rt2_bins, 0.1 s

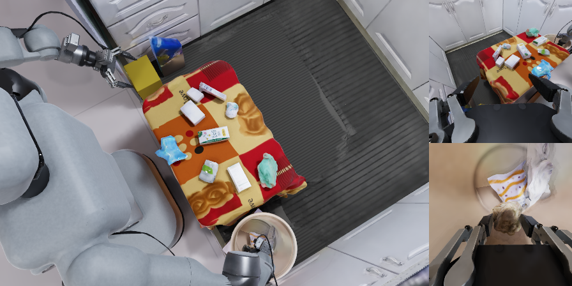R 311 -480 280, 1 -2 -100, 53 -85 2, 54. L 252 330 728, 65 -43 -62, -55 -83 0, 100. Camera 269 -211 1700, 10 18 -98, 87 -50 0

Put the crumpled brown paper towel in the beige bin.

0 128 128 126 129 126 128 144 128 128 128 128 128 128 0
